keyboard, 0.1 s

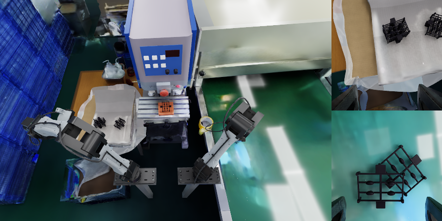R 411 1045 436, 25 94 22, 96 -22 -16, 82. L -488 822 399, 9 84 53, 99 -1 -16, 60. Camera 1106, -1 85 52, 100 1 0

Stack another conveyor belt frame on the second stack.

-
